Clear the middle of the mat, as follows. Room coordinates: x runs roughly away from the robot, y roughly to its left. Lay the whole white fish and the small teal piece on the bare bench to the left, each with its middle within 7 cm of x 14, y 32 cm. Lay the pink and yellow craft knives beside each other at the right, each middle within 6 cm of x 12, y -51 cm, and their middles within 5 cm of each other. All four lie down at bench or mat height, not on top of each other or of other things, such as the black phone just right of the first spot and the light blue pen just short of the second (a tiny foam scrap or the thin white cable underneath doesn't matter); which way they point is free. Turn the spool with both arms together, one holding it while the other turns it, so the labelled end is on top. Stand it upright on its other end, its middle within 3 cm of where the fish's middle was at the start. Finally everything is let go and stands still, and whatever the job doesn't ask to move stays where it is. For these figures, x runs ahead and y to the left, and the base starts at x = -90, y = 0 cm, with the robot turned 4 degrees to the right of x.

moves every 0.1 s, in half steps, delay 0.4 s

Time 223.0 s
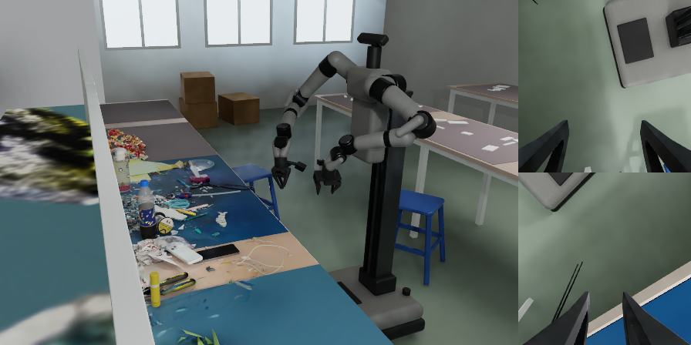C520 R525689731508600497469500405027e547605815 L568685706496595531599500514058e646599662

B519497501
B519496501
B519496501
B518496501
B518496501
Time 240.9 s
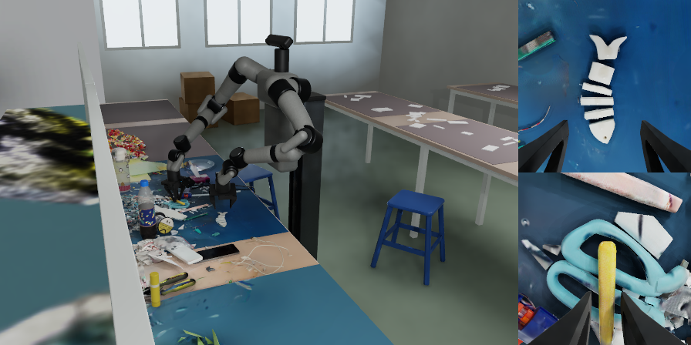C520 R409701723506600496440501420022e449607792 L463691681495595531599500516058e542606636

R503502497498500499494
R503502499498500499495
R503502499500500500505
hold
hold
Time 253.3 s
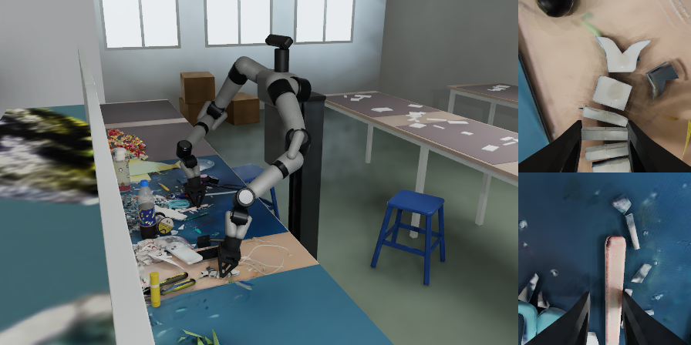C520 R432705716505600506556502417026e449612782 L470704580470595497489500599036e533608636

R506502496498500499490 L497498497
R506500496498500499491 L496498498
R506500496498500499493
R505502498499500497494
R507500499499500497495
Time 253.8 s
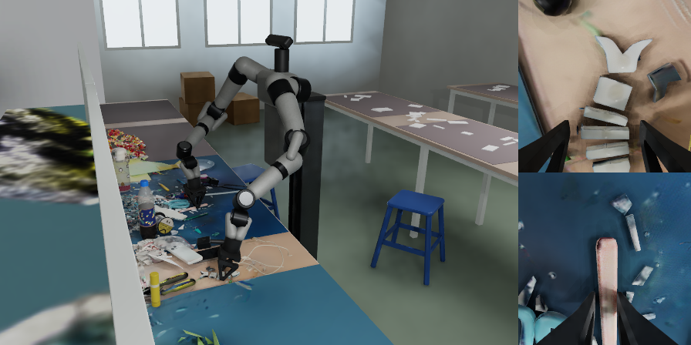C520 R432706715505600506556502417018e449613782 L469705580470595497489499599056e532609636

R505500498500500500505
hold
hold
hold
hold
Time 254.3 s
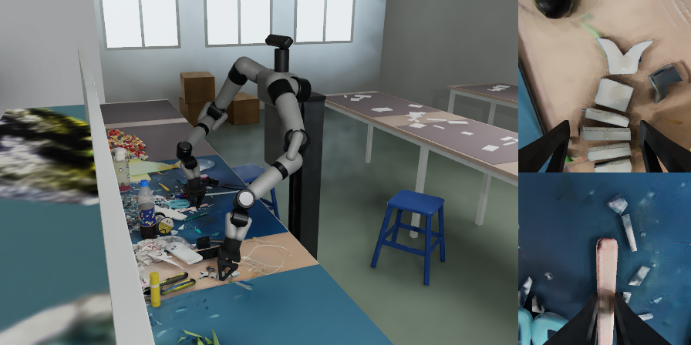C520 R432706715506600505556501417012e450613782 L469705580469595497489500599056e532609636

R502492501 L500492500
R500482500 L500486500
R499460502 L502472501
R492440503 L509458495
R475428517501512503500 L512446499497500497495
R458424534500526504500 L512440503498502495495
R446448561503540503500 L500454539500516491490
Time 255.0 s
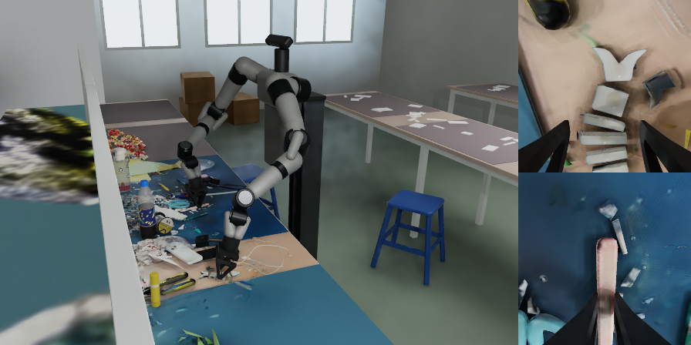C520 R434704715507600505555500417012e450612783 L467703581467594498490499600056e533608636

R442468574503548503500 L488466569497526488490
R443480577505550504500 L474478594499532488490
R449480573502550501500 L470480594499534488493
R455488570500550500500 L474482585495534487500
R453492569499550502500 L472484586494534489500
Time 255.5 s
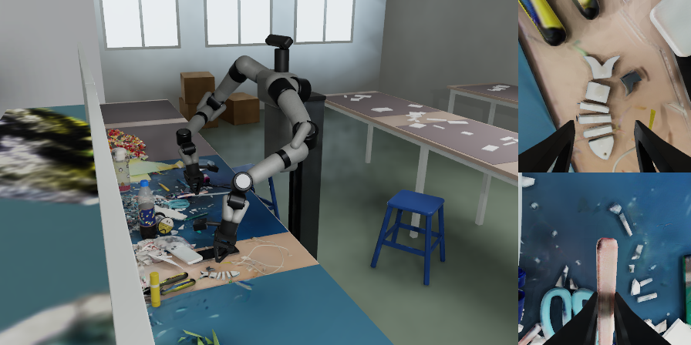C520 R430691721509600502536499407012e448603794 L466691586470595500499500600046e539601632

R453494569500550500500 L466490592494536489500
R454492567500550500500 L461496599496536489500
R452492566499550502500 L458494602496536489500
R452494566499550502500 L459492598495536491500
R453498564499550502500 L458492597494536493500
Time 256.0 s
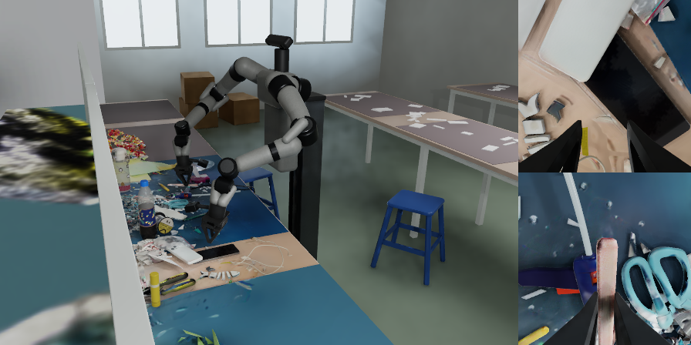C520 R418689737508600500495500400012e451596806 L459688608480598504527501596036e538597632

R450502565499552502500 L458496597495534491500
R450510571502552501500 L459504600495534491500
R451512574502552501500 L456508596492536494500
R458512558500542500500 L468510574492528494500
R465510548499534502500 L474508561495522496500
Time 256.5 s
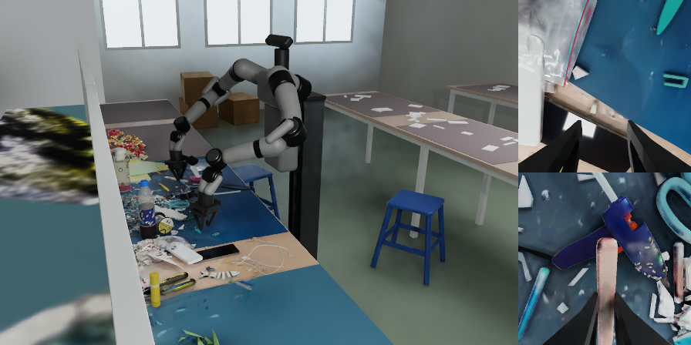C520 R407689753507600495452499412012e454590813 L450689633491599504557502582036e528598634

R476504529499524502500 L482504536495514496500
R483502518499516502500 L489502524495508496500
R484496510499508502500 L497502512
R487494505
R492492498 L506500492
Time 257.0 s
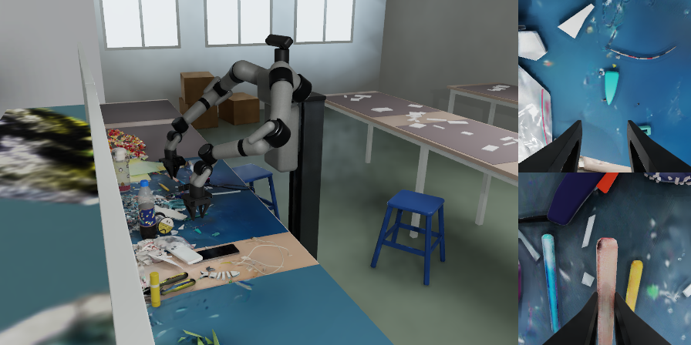C520 R397693769505600493420500440012e456591815 L440691657498600501579501561036e514601640

R492492498 L507500490
R492492498 L508500493
R492492498 L507502494
R492494498 L503500497
R496494500
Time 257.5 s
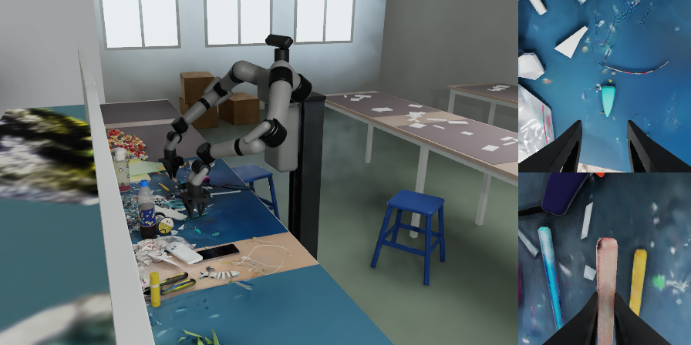C520 R396694772505600493417500445012e456591815 L438691660499600501581501558036e511601642

R496496498
R498496499
hold
hold
R499512502 L500514500500502500500
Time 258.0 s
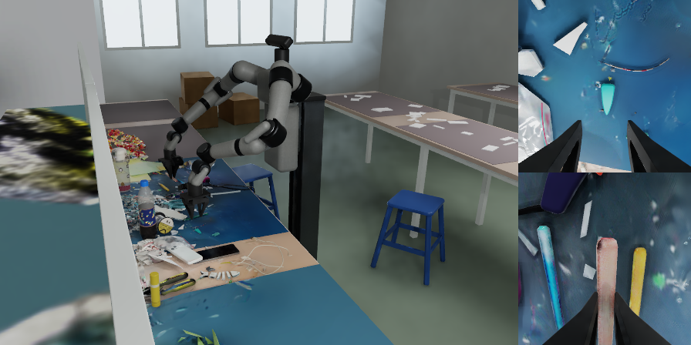C520 R395694772505600493416500445013e456591815 L439692660499600500581501559036e511601642

R498526505 L502530501
R495534506 L502540505501506503500
R502538505 L500540515504506502500
R503532503 L496532509
R500524504 L494524508501504503500
R498516504 L491518509502504505500
R501514503 L490514507
R502514501 L493514506
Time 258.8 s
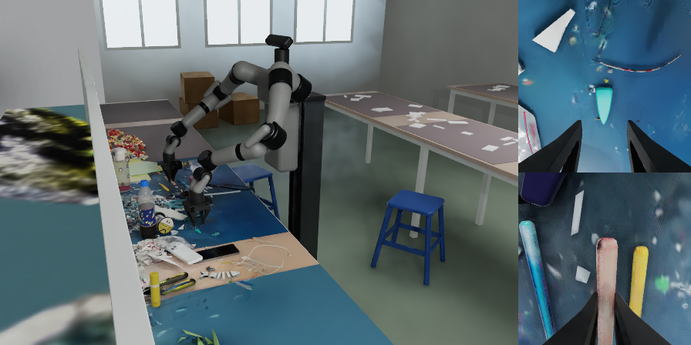C520 R394699773504600492416499445013e455596813 L441699659501600499582499558036e511604643

R504512502 L490510507
R504512502 L490508507
R501514503 L490510507
R501514503 L491508505
R504508502503500499514 L492504507501502503495
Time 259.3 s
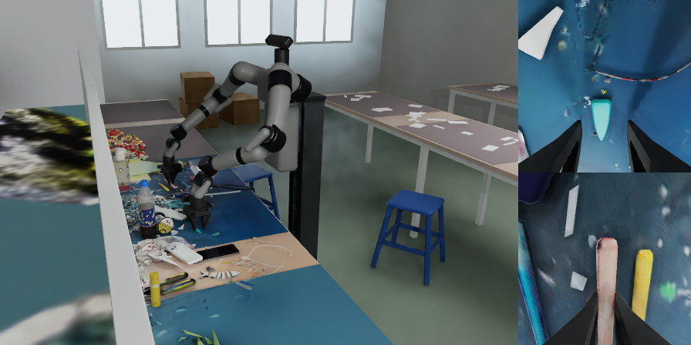C520 R393702773504600492416499445013e455599812 L441704659501600499582500557036e511607645

R504504500503500499512 L492502507501502503495
R504502502503500499507 L491502505501502503490
L493502506501502503490
L493502506501502503490
L498498504501500503490
